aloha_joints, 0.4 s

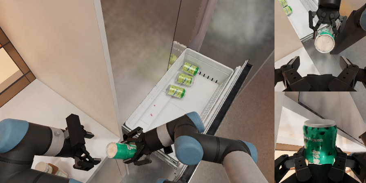R joints -214 -111 152 -95 -38 47, 294 -53 381, 14 86 -50, -99 16 0, 56. L joints -216 -108 135 -134 -118 50, 318 43 478, -6 -54 -84, -100 2 6, 85. Camera 70 -8 1152, 50 -21 -84, -39 -92 0
[-3.763, -1.892, 2.350, -2.338, -2.061, 0.874, 1.00, -3.730, -1.938, 2.656, -1.654, -0.668, 0.818, 0.65]

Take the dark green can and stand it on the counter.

[-3.796, -1.868, 2.398, -2.460, -2.139, 0.964, 1.00, -3.730, -1.938, 2.656, -1.655, -0.669, 0.818, 0.36]
